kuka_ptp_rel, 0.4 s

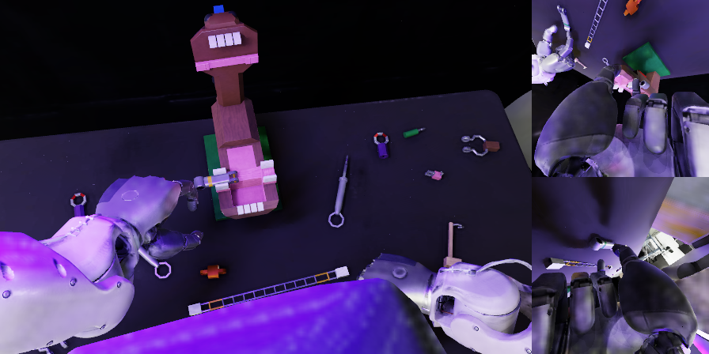R joints 13 -69 41 113 -115 -2 15, 252 -130 40, -22 49 -84, -91 -41 0, 32, tips -49 -72 195, -46 -115 200, -27 -77 97, -7 -80 92, 12 -87 82. L joints 138 -22 -75 122 -42 -44 -16, 405 93 171, 6 -34 -94, 100 8 3, 34, tips -49 70 190, -46 117 195, -27 81 96, -7 82 90, 12 88 79. Camera 173 13 798, 42 -6 -91, -13 -99 0

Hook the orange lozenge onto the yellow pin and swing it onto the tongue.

R: GRIP(33.7)
L: PTP_REL {A1 -3.77, A2 -0.77, A3 0.80, A4 -0.65, A5 -4.35, A6 -0.97, A7 -3.02}
L: GRIP(36.4)
